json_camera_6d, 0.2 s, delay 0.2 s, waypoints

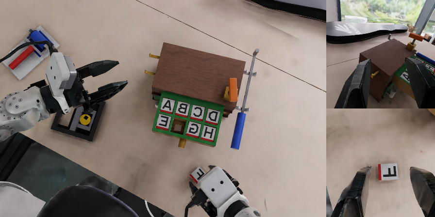R 81 142 767, -45 -41 79, 78 -62 12, 47. L -82 -60 665, 91 -37 17, 40 81 -42, 39. Camera 832, 0 -19 -98
{"right": {"position": [0.081, 0.142, 0.767], "rotation": [-0.440, -0.671, -0.598, 0.777, -0.618, 0.122], "gripper": 0.047}, "left": {"position": [-0.082, -0.060, 0.665], "rotation": [-0.017, -0.451, -0.892, 0.404, 0.813, -0.419], "gripper": 0.039}}

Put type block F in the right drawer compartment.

{"right": {"position": [0.080, 0.142, 0.771], "rotation": [-0.449, -0.671, -0.589, 0.773, -0.623, 0.120], "gripper": 0.048}, "left": {"position": [-0.087, -0.061, 0.666], "rotation": [-0.022, -0.449, -0.893, 0.414, 0.809, -0.417], "gripper": 0.040}}
